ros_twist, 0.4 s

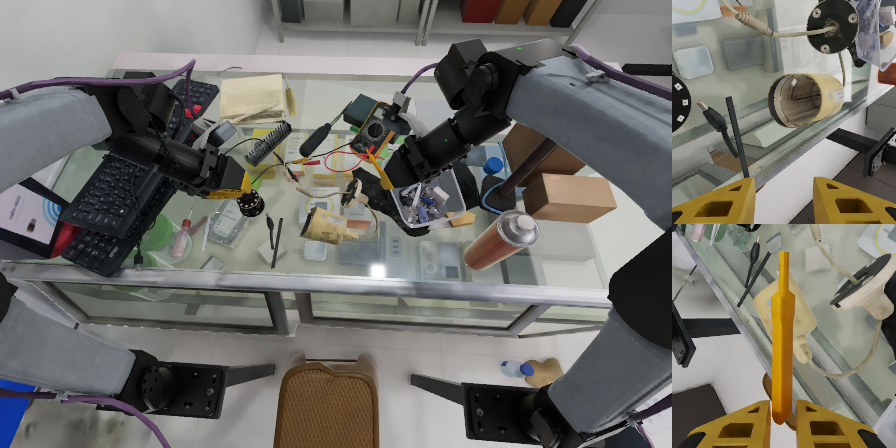R 345 -62 162, -16 66 -73, 56 -55 -62, 8. L 332 202 138, 3 -68 -73, -10 -73 68, 25. Camera 67 4 585, 42 4 -91, 6 -100 -2

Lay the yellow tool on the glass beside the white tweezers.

right_twist: {linear: {x: -0.012, y: 0.070, z: 0.059}, angular: {x: 0.62, y: 0.18, z: -0.33}}
right_gripper: {position: 0.003}
left_twist: {linear: {x: 0.025, y: -0.077, z: 0.072}, angular: {x: -0.59, y: -0.09, z: -0.04}}
left_gripper: {position: 0.026}
